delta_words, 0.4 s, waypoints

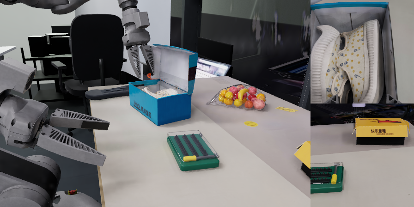R -102 233 421, 92 38 12, 13 1 -99, 119. L -36 216 908, 24 90 -35, -88 4 -48, 47. Camera 358, 0 35 94, 100 0 0

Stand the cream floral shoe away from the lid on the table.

L right 9 down 62 near 11 tipnear 1 tipleft 2 open 1
